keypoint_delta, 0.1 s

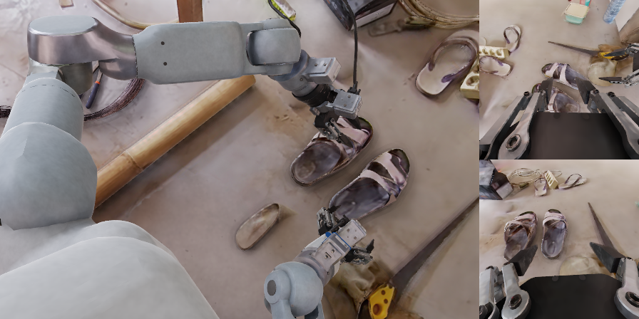R 263 1063 176, 57 65 50, 66 0 -75, 101. L 246 959 347, 63 72 -31, -44 0 -90, 45. Camera 1202, 0 96 29, 100 0 0

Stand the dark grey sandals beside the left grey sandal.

done
